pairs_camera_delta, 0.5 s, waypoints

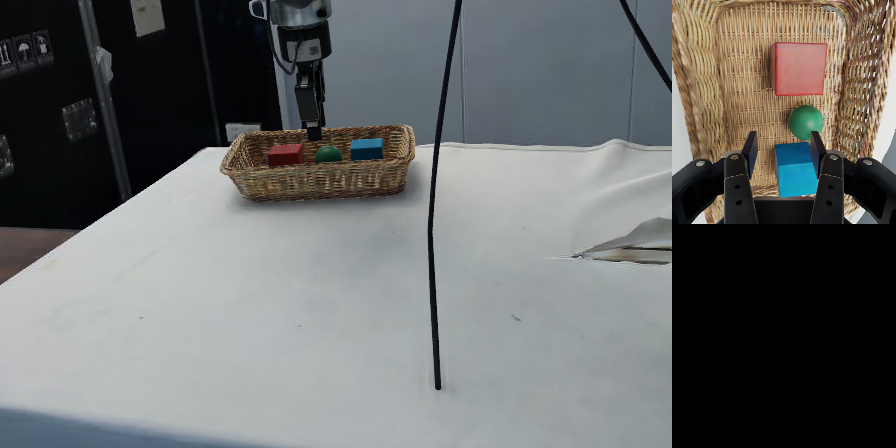R -30 -150 1138, 11 85 51, 8 -52 85, 50. Camera 388, -9 -92 -38

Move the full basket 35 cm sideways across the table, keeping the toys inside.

position x=-10 y=+41 z=-81 rotation rx=+11.5 ry=-0.2 rz=-1.2 grip=+1
